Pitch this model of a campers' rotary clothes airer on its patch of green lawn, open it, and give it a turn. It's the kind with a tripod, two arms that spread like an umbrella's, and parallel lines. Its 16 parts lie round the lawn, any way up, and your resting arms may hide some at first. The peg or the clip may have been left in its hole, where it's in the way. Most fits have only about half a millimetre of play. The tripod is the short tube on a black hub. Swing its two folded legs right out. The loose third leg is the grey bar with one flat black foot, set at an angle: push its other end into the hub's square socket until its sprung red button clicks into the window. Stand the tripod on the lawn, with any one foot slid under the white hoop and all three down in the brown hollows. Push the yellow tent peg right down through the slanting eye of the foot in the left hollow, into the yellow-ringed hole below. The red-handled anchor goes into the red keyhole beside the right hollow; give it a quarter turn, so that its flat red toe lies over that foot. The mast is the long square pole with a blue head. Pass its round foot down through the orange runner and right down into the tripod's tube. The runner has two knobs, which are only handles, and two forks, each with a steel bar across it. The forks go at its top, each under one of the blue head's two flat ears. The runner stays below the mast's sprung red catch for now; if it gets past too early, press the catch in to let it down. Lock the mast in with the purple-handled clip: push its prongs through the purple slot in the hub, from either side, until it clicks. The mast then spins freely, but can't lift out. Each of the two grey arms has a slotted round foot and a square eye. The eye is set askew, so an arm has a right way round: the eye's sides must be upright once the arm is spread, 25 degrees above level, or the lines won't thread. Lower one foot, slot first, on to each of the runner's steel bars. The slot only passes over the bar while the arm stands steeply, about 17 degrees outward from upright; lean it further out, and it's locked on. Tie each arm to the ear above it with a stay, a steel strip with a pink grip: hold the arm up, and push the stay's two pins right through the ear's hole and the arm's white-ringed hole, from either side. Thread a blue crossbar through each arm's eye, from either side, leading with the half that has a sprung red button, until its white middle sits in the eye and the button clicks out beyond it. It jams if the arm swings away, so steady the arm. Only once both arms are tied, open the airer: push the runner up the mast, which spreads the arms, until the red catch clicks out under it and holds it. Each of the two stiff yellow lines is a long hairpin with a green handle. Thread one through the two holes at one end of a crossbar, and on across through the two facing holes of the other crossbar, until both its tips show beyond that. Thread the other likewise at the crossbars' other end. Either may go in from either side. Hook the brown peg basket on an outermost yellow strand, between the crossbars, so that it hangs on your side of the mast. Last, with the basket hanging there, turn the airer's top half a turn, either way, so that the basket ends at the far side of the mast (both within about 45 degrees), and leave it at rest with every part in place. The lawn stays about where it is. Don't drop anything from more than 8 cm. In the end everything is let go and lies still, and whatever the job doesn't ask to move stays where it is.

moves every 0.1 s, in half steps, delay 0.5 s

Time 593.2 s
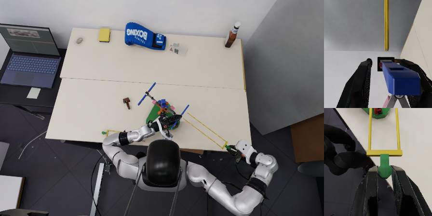C571 R580717272443570542561502579014e575682218 L528716309592500538501600499032e442729279

R512496497502508498490 L502500500500500502483
R512496495502506498490
R512494495502506500490
R512494495502506500490
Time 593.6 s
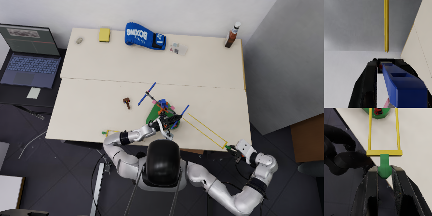C571 R580717272443570542561503579014e575681218 L528716309592499539501600499018e443729279

R512496495502508498490
R512496497502508498490
R512496497502506498490
R512496495502506500490
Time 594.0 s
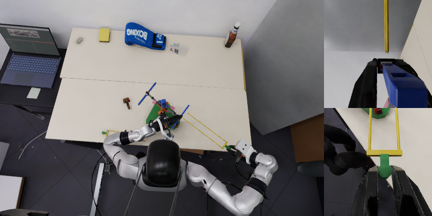C571 R580717272443571542561503579014e574681218 L528717309592500538500600499018e443729280

R512496495502506500490
R514496497502508498490
R514496497502508498490
R512496495502508498490
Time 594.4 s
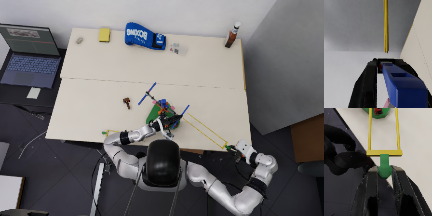C571 R580717272443571542561503579014e574681218 L529717309592500538500600499018e443729280

R512496495502506498490
R512496495500506500490
R512496495500506500490
R512496497502508498490 L496500494500508500490
R512494495502508498490 L493500488500514500490
R512494495502508498490 L491500487500518500490
R512496495502506498490 L494500492500512498490
R512496495502506498490 L498498498500506498490
